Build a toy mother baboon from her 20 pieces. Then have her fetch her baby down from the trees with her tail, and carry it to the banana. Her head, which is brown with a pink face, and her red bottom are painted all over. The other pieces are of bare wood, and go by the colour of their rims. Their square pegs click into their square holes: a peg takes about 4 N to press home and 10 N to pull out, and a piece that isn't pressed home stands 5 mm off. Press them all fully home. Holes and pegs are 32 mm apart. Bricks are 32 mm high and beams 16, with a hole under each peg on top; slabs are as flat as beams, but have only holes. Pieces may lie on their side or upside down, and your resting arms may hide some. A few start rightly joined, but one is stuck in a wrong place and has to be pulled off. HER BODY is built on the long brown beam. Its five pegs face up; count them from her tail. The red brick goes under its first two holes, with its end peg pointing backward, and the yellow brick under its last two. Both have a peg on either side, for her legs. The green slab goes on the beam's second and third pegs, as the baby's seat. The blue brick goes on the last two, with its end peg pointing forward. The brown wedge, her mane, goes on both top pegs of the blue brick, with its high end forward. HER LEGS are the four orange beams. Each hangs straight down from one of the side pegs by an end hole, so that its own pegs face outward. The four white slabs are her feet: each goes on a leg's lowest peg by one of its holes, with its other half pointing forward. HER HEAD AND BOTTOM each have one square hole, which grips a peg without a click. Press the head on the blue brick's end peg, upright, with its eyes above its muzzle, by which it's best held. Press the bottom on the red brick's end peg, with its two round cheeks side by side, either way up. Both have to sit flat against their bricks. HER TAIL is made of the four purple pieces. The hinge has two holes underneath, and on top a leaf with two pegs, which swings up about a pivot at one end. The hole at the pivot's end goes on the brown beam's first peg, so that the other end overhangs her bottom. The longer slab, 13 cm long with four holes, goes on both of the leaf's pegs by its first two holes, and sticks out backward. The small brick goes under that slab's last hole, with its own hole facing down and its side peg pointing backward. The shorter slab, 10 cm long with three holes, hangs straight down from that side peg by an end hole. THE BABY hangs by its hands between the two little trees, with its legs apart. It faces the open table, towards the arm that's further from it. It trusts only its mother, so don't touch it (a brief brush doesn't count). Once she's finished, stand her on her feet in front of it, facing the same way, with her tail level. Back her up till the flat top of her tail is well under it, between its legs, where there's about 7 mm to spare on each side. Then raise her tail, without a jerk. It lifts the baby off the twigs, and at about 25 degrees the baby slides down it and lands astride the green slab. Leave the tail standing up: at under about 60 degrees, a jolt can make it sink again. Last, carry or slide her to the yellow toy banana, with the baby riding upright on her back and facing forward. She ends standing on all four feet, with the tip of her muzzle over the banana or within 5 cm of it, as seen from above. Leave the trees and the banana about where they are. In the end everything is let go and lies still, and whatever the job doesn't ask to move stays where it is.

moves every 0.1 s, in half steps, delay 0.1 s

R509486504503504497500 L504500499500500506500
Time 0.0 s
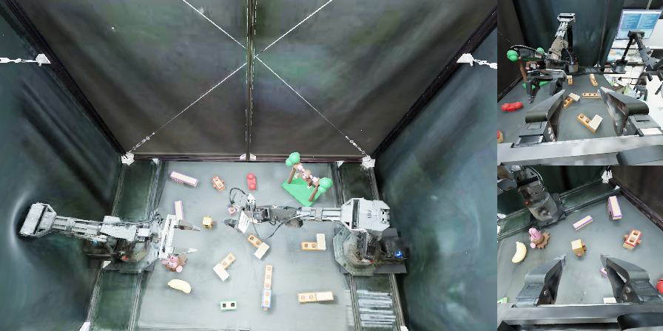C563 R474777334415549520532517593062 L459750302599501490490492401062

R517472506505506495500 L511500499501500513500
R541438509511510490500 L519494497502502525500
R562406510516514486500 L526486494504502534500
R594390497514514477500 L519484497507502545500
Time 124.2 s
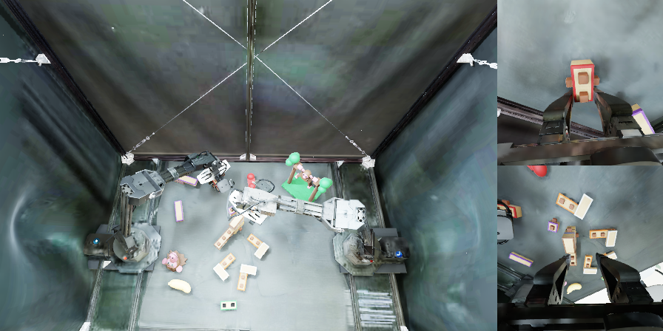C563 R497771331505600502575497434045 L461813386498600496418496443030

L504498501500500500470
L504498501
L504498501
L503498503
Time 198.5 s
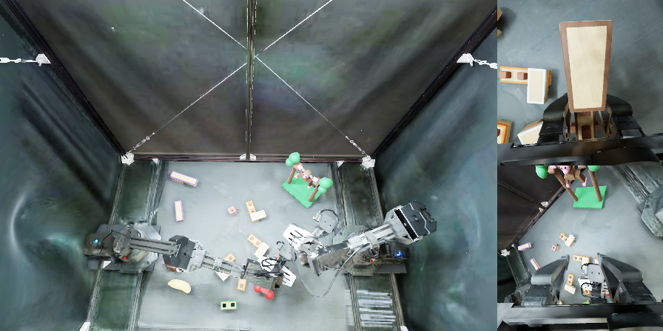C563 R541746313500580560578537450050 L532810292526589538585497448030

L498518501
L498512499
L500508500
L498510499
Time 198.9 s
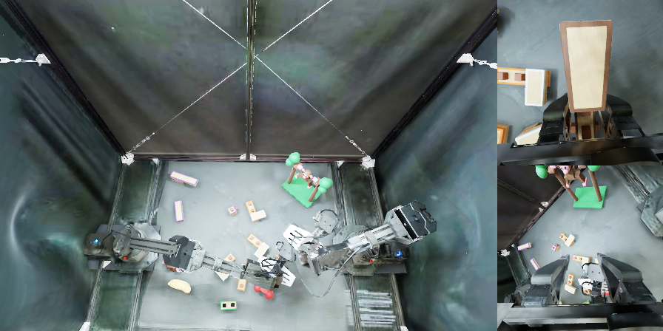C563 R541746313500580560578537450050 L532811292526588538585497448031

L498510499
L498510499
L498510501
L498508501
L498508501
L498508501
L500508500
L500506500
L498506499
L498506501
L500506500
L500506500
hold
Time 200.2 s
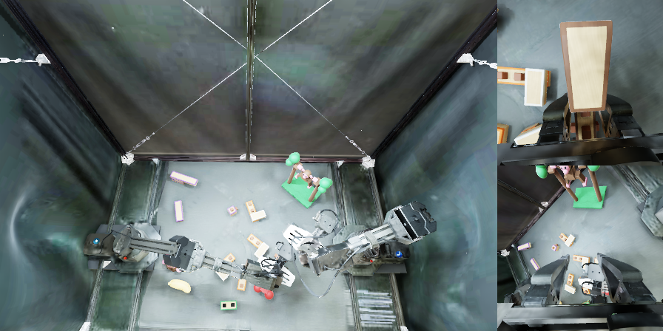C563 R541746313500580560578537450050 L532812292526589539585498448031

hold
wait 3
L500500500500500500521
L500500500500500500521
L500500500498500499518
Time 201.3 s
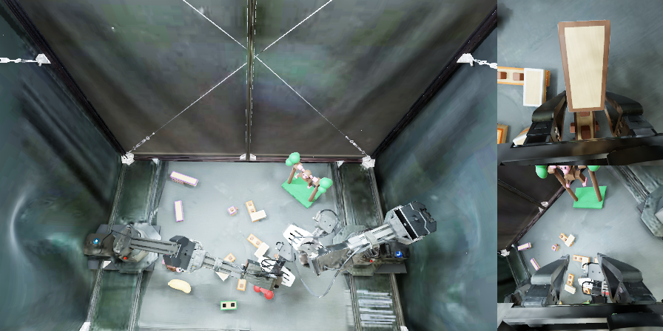C563 R541746313500580560578537450050 L532812291526589538585497448051

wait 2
L498494499
L499488498
L499476496
L498464493
L499446489
L502428484
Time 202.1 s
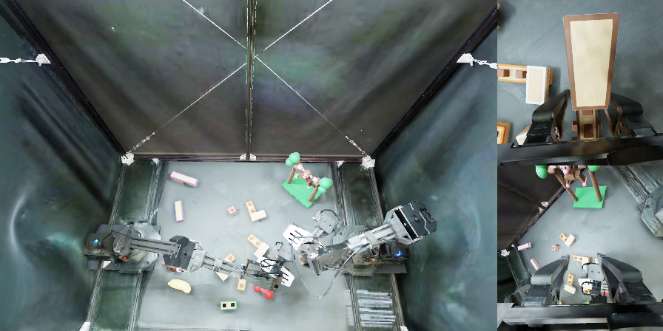C563 R541746313500580560578537450050 L530810291523589539586500449051

L501410480500502494500
L501400482500500494500
L493398469503504490500
L487398462507508489500
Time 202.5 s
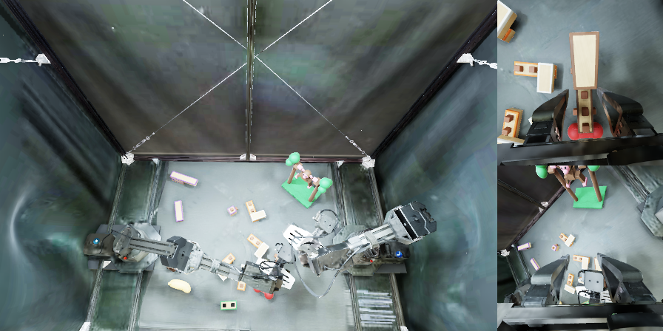C563 R541746313500580560578537450050 L529800288524589539586499449051

L473410443515518483500
L458430429522524481500
L437452415525538475500
L421470407525548474500
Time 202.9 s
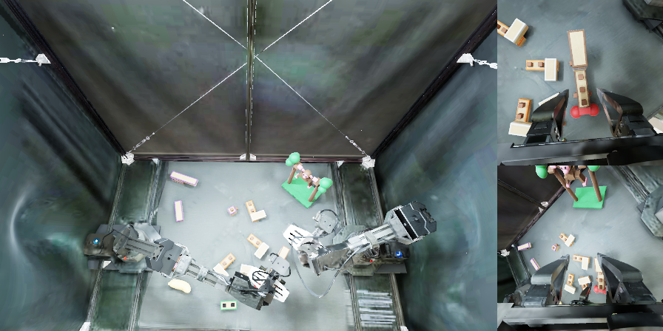C563 R541746313500580560578537450050 L522789277538581545578498438051

L402484408521558474500
L391496418518562478500
L379510431513564483500
L372522442509564488500
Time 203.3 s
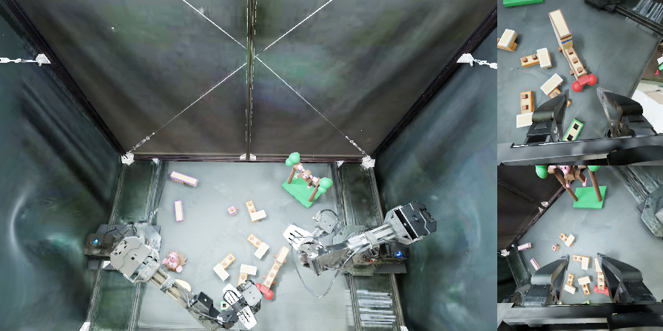C563 R541746313500580560578537450050 L503788260564569534550496413051

L367534455507562496500
L365544465506560500500
L385552482505550503500
L406558490505540505500
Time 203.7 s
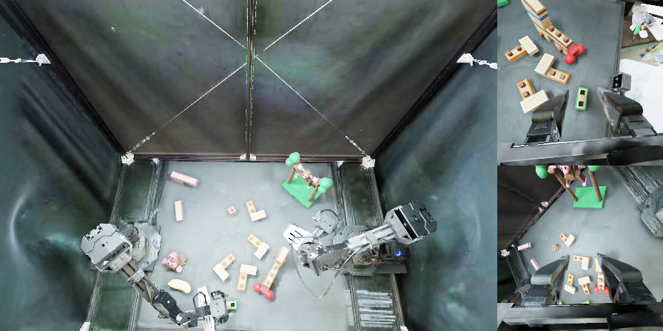C563 R541746313500580560578537450050 L478796252573568508513497401051

L442554501505526503500
L466550504503518503500
L488536505503510503500
L498528506
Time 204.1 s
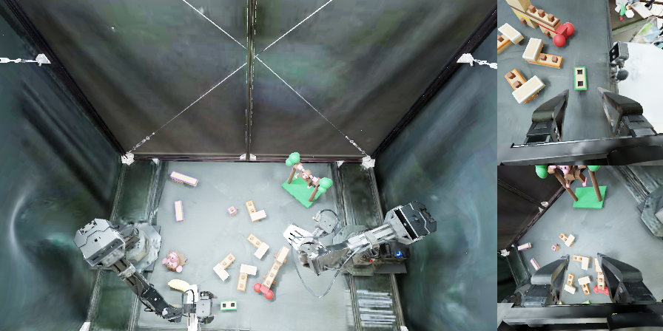C563 R541746313500580560578537450050 L472801251573568500503497400051

L502522509
L501520513
L499522512505498503500
L499522512505496503500
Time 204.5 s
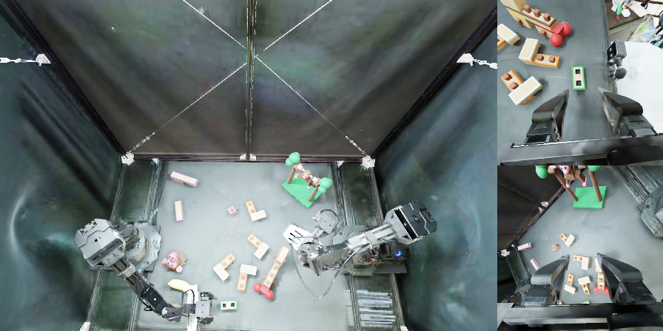C563 R541746313500580560578537450050 L472801251573568499502497400051

L499522512505498503500
L499516510
L500508506
L501504502
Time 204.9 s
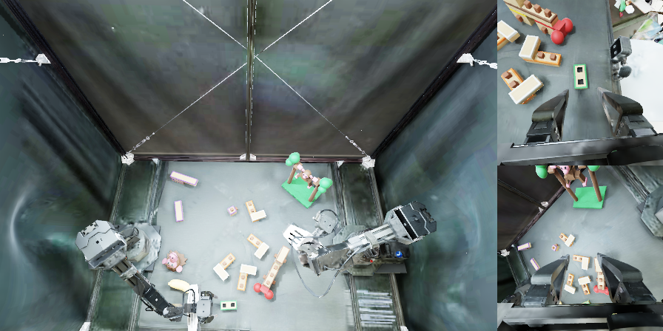C563 R541746313500580560578537450050 L473803252573569501503498400051

hold
hold
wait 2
L508518500
L518536501
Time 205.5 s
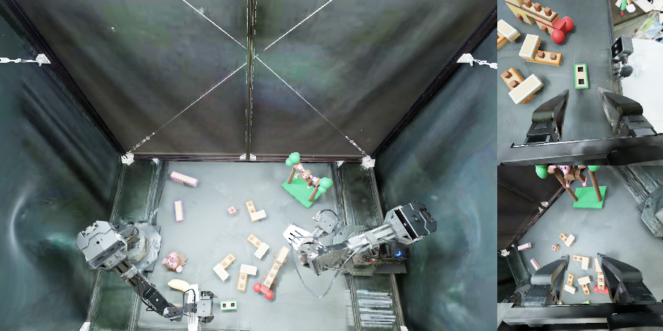C563 R541746313500580560578537450050 L473806252572569501503498400051

L522542504
L522538502
L517524496
L514514493
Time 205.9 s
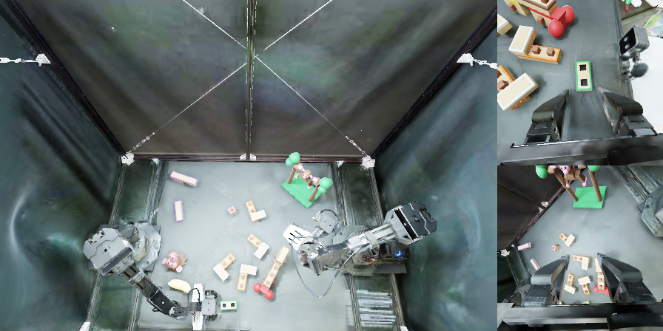C563 R541746313500580560578537450050 L475813253572570502503499400051

L512502493
L510496492
L508494492
L506492491
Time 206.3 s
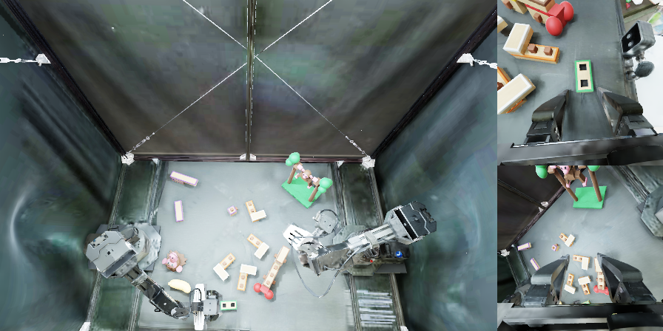C563 R541746313500580560578537450050 L476814253572569502503500400051

L506494493
L505494495
L503496497
L502496499
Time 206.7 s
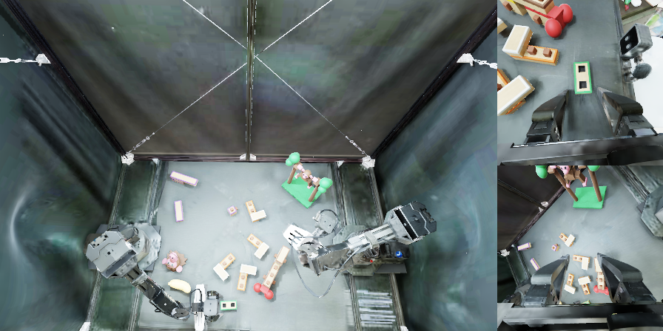C563 R541746313500580560578537450050 L477813253572569501503499400051

hold
hold
hold
R494502498507494496500 L500498500500500500460
R488506497514488493500 L500498500500500500460
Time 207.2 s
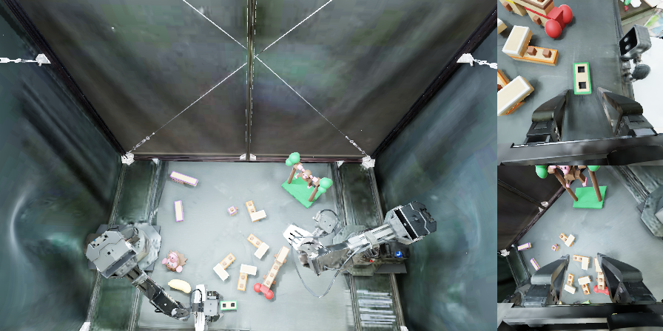C563 R540746313500579562579538452050 L477813252572569501503499400034

R475514492526476486500 L500498500500500500463
R465520485537464479500 L500500500500500500471
R451522473550452474500 L500500500500500500471
R444524463557446471500 L500498500500500500471
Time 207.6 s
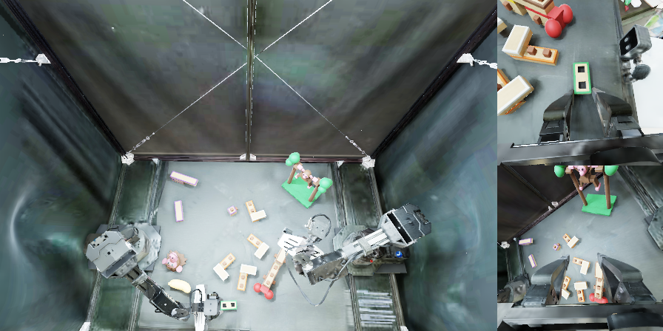C563 R534749311495566575590536474050 L477813252572569501503498400030

R439522449561442470500 L500494500
R439520441563442471500 L500490500
R442518427565440473500 L502472501498498499490
R443516417564440475500 L503456503496496499490
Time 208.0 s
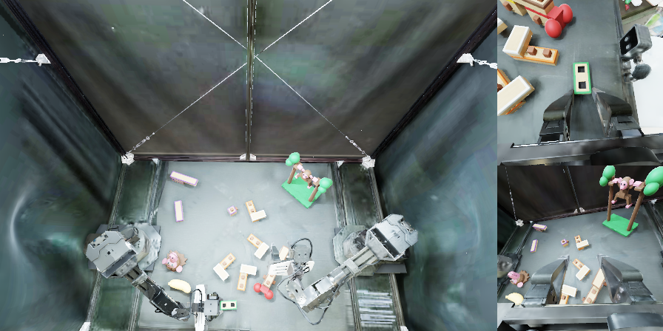C563 R523753301475537590596520518050 L477813253572570502503500400030

R449516402564440477500 L511442507486484498490
R455518393565440480500 L515436514477472500490
R464520385565442482500 L521440522464456503490
R469522380562442483500 L526444527455446505490
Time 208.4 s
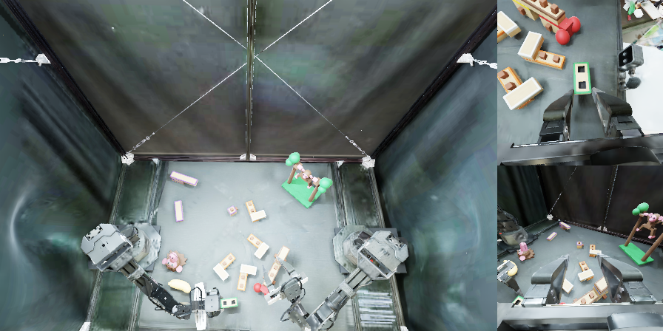C563 R514758280443504582581487557050 L479803256570572505522485404030

R470518401552452489500 L532448529447438505490
R472516425541460492500 L532450527441434505490
R473508462526476496500 L533448525439434505490
R474502487515486498500 L533446523437434502490
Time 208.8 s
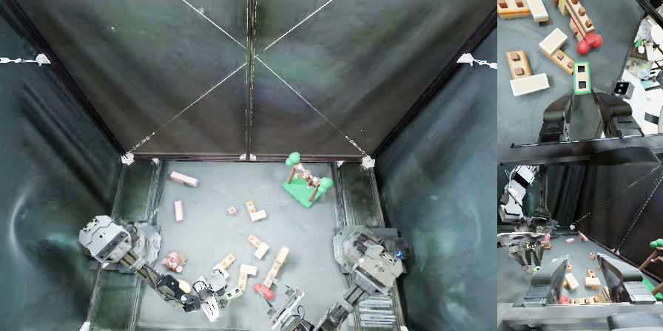C563 R509761268427491568567469568050 L484796261564576507554461425030

R483498502508492500500 L534440519435434502490
R487496509 L533438517435436502490
R494496507 L535430517436438500490
R499496504 L535426515434438499490
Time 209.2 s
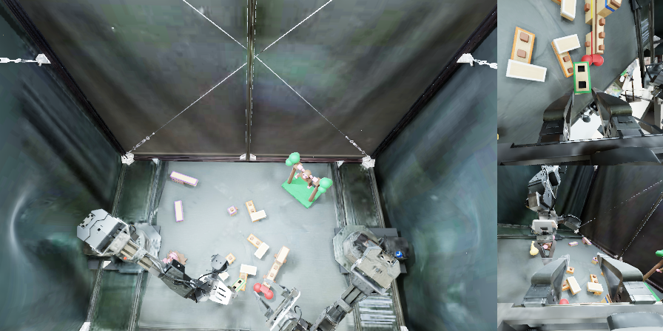C563 R507761268425489565565467569050 L490787265560580503577443471030

R501496502 L537420516432440499490
R501496502 L539414516430442498490
R501496502 L541406519429444496490
R501496502 L541400519429444496490
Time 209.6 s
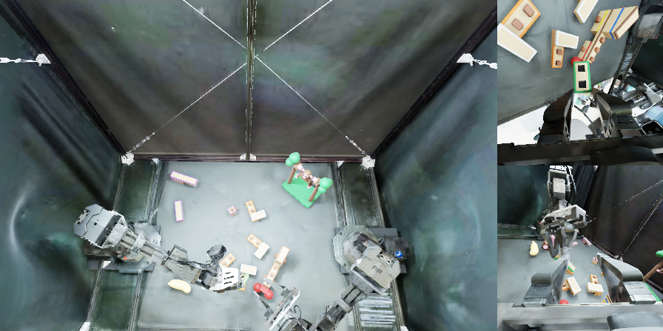C563 R507761268425489565565467569050 L496774269560579492578443525030

R501496502 L539400518435450496490
R501496502 L533406517439458495490
L524424510454470494490
L517440506467478493490
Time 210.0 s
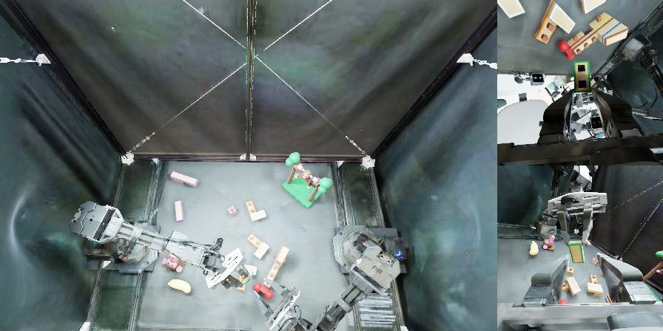C563 R507761268425489565564466569050 L502760273565574482565459565030

L510462501483488495490
R499496502 L507472498491496496490
L503482497495498495490
L504484499497498495490
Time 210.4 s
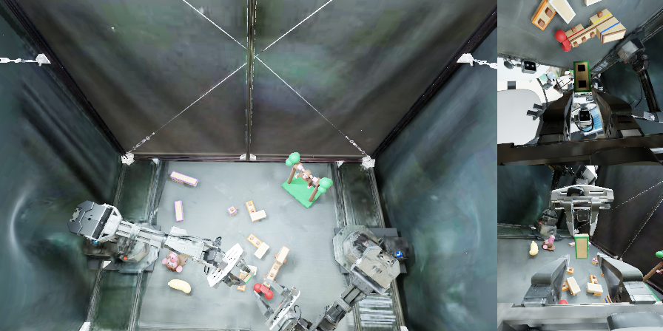C563 R507761268425489565564466569050 L503757273566573480562462569030

L502486499
L502488499
L502490499
L502494499
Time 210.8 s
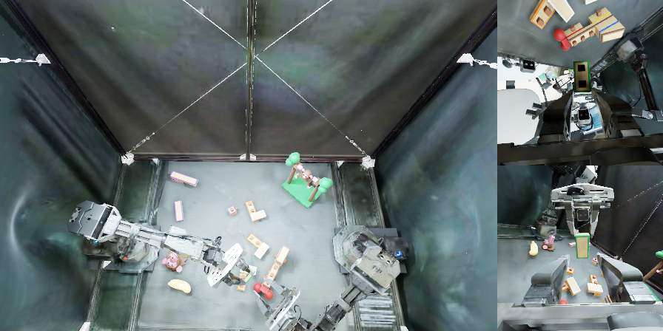C563 R507761268425489565565467569050 L503757273567572480562462569030

L501494498
L501496498
L501496498
hold
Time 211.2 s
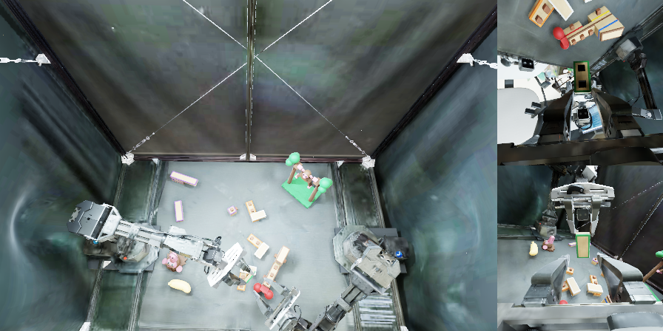C563 R507761268425489565565467569050 L503756273567571480561462569030

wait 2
R486500513
R470498527502500501500
R463498538
R463500538504500501500
